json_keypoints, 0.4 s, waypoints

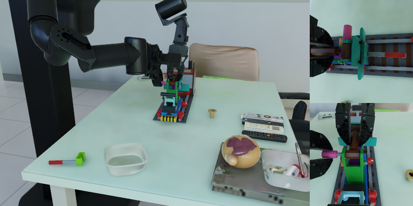R 320 78 163, 4 69 -72, 3 -72 -69, 16. L 376 128 168, -9 -12 -99, 99 5 -10, 19. Camera 648 -1114 556, -26 89 -37, 96 28 0
{"right": {"points": [315.3, -4.9, 249.3, 319.3, 90.9, 175.1, 320.5, 65.0, 150.3]}, "left": {"points": [387.5, 142.4, 286.4, 395.9, 128.8, 165.9, 356.8, 126.7, 169.8]}}

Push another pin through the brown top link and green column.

{"right": {"points": [320.8, -4.4, 249.9, 326.2, 85.9, 170.4, 326.9, 71.5, 156.6]}, "left": {"points": [387.4, 142.5, 286.3, 386.2, 128.5, 166.7, 366.3, 127.4, 168.7]}}
